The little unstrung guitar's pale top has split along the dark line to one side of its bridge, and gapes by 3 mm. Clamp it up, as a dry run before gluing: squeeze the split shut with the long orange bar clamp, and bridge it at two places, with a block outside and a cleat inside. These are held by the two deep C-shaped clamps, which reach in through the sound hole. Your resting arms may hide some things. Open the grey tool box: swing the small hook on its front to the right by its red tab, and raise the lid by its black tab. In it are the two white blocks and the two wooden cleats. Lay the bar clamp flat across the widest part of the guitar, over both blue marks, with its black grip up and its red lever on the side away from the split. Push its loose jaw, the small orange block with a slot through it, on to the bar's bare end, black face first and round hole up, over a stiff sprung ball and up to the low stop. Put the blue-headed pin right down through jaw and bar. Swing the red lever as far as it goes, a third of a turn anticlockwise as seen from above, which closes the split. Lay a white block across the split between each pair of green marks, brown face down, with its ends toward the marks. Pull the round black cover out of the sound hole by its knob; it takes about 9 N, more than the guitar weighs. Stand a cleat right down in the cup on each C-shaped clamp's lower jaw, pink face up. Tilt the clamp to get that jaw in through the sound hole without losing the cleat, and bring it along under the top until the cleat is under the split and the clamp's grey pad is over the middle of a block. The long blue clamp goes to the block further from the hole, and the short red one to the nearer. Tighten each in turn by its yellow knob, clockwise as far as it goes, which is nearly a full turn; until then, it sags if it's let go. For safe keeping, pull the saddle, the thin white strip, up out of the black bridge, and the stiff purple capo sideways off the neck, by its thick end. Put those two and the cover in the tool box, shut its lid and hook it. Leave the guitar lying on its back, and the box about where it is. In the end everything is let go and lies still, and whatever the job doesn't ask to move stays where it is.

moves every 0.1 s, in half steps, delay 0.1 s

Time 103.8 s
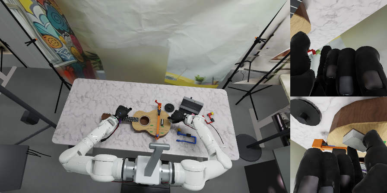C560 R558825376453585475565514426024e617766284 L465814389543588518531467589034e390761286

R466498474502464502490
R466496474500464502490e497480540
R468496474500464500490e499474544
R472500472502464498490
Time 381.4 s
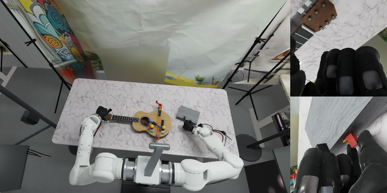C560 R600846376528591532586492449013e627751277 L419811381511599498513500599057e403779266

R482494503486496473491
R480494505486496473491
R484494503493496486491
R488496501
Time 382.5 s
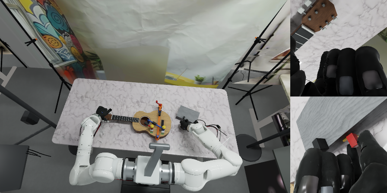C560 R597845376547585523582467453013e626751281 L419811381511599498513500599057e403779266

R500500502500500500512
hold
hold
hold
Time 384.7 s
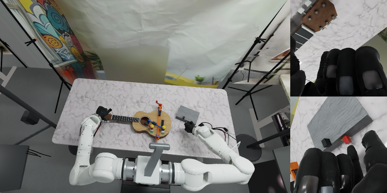C560 R602831365547585524582467453024e632737270 L419811381511599498513500599057e403779266

R503498486
R505498484
R503496484
R499500490
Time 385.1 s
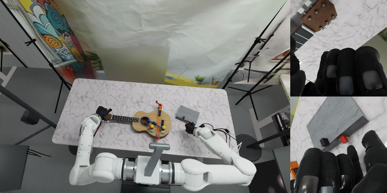C560 R603830363547585524582467453024e632735268 L419811381511599498513500599057e403779266

R498500496
hold
hold
hold
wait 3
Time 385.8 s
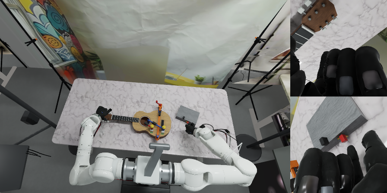C560 R603830362547585524582468453024e632735268 L419811381511599498513500599057e403779266

hold
hold
hold
hold
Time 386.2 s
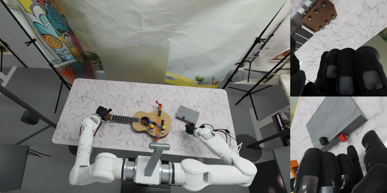C560 R603830362547585524582468453024e632735268 L419811381511599498513500599057e403779266

hold
hold
hold
hold
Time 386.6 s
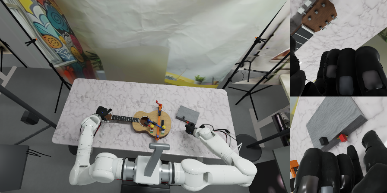C560 R603830362547585524582468453024e632735268 L419811381511599498513500599057e403779266

hold
hold
hold
hold
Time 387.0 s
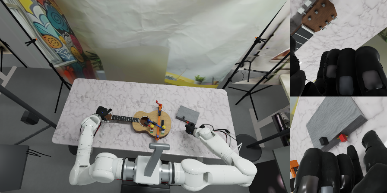C560 R603830362547585524582468453024e632735268 L419811381511599498513500599057e403779266

done
